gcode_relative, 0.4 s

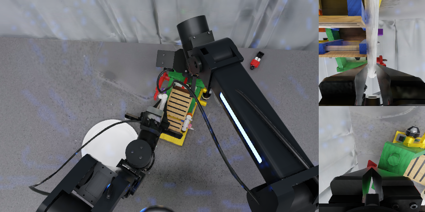R 547 -104 180, 45 -4 -89, -88 14 -45, 0. L 452 -14 119, 92 -38 -11, 38 93 1, 15. Camera 235 0 768, 31 -1 -95, -2 -100 0

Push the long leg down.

T1 G91 G1 X-0.2 Y0.3 Z-0.1 A0.1 B0.1 C0.1 S0.0
T2 G91 G1 X0.0 Y-0.1 Z-0.4 A0.0 B0.6 C0.0 S26.6
